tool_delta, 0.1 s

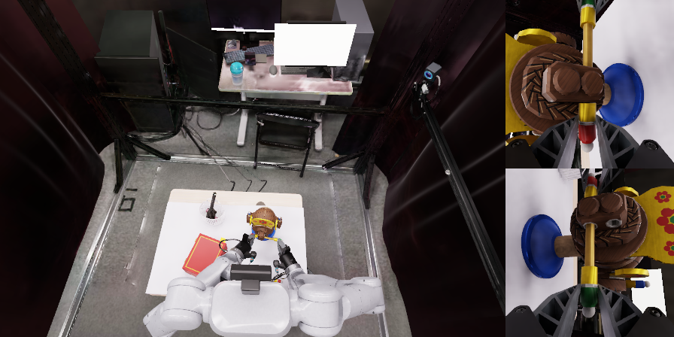R 118 1371 451, -34 22 92, 5 -97 25, 16. L -10 1370 478, 49 47 74, -9 86 -49, 17. Camera 1518, -1 84 54, 100 1 0

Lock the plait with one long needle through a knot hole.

R504500503500499499484 L500500500500500500483
